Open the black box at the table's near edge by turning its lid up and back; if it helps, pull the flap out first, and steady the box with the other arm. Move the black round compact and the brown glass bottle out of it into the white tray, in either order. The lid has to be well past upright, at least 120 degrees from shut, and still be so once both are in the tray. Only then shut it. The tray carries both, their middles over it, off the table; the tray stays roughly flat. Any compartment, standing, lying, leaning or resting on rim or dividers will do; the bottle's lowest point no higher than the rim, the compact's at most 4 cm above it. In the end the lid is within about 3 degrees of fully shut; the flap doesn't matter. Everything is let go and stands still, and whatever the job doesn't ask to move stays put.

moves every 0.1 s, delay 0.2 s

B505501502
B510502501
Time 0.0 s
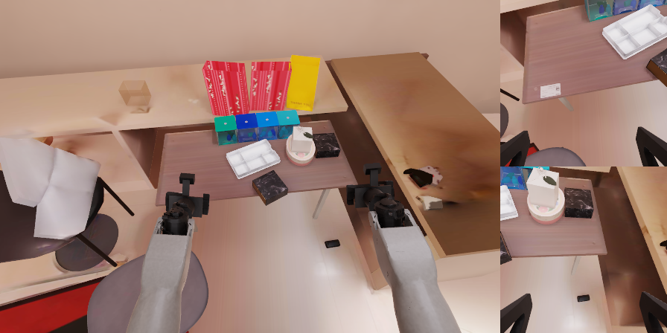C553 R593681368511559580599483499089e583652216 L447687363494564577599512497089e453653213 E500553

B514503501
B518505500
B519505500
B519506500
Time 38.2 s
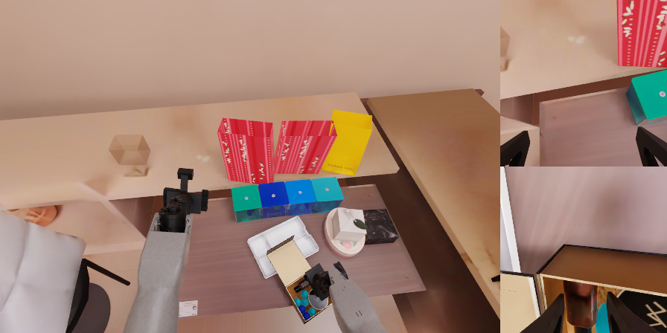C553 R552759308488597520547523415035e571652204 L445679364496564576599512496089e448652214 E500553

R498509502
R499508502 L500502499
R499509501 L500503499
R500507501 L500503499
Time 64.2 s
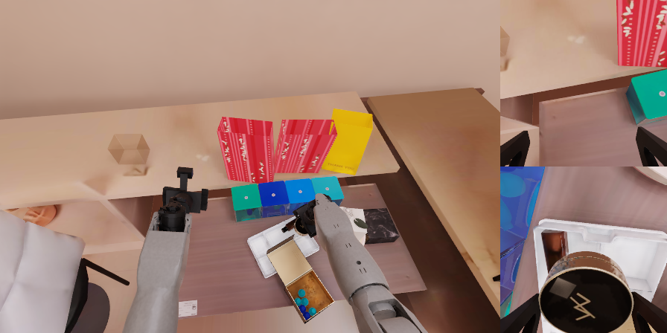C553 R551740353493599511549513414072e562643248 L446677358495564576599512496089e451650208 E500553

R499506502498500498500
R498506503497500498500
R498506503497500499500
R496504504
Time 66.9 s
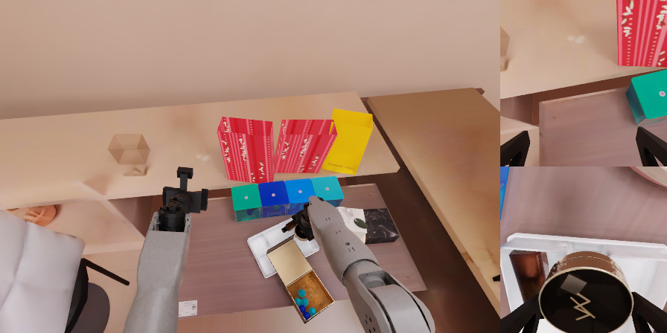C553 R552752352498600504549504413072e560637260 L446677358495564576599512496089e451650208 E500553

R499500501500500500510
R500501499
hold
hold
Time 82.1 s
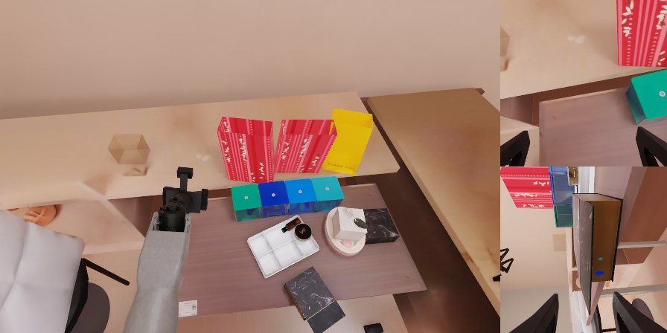C553 R568751259451514586507599488044e591643174 L446677358495564576599512496089e451650208 E500553

hold
hold
hold
hold
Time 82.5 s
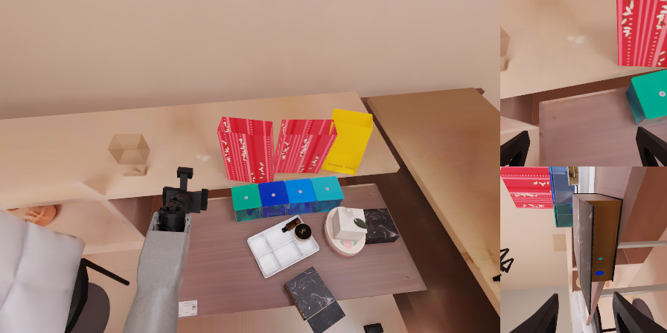C553 R568751259451514586507599488044e591643174 L446677358495564576599512496089e451650208 E500553

hold
hold
hold
hold
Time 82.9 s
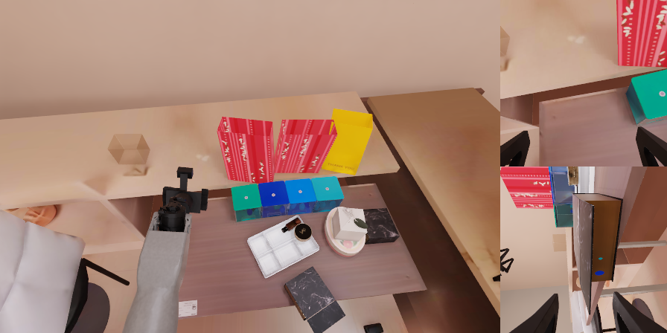C553 R568751259451514586507599488044e591643174 L446677358495564576599512496089e451650208 E500553

done
